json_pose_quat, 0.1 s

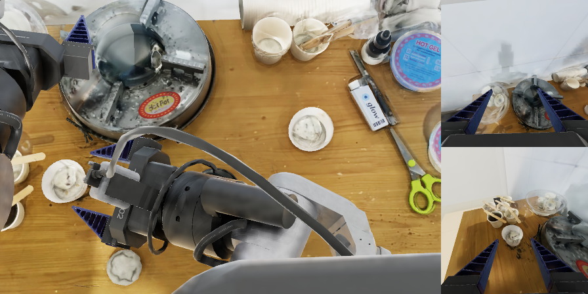R 270 186 77, 30 85 -44, 94 -33 1, 73. L 440 214 222, 80 -14 -58, -18 -98 -1, 103. Camera 148 19 880, 19 -1 -98, -5 -100 0
{"right": {"position": [0.270, 0.186, 0.077], "rotation": [0.304, -0.691, -0.493, -0.432], "gripper": 0.073}, "left": {"position": [0.440, 0.214, 0.222], "rotation": [0.035, 0.885, -0.083, 0.457], "gripper": 0.103}}

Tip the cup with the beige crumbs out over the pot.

{"right": {"position": [0.273, 0.204, 0.057], "rotation": [0.304, -0.691, -0.494, -0.432]}}
